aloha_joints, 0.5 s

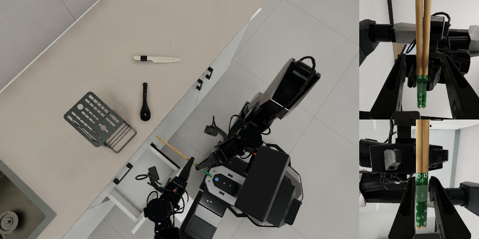R joints 82 95 -12 -76 -23 89, 120 2 111, 54 84 -10, 0 -11 -99, 14. L joints -47 96 -22 -65 -44 -80, 153 1 113, -4 -99 -12, -1 -12 99, 43. Camera 174 37 802, 11 -20 -97, -88 -47 0
[-0.814, 1.680, -0.381, -1.128, -0.768, -1.388, 0.41, 1.433, 1.654, -0.212, -1.320, -0.404, 1.546, 0.13]

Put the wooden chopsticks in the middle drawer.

[-0.819, 1.681, -0.392, -1.105, -0.761, -1.382, 0.00, 1.433, 1.652, -0.214, -1.316, -0.406, 1.548, 0.00]
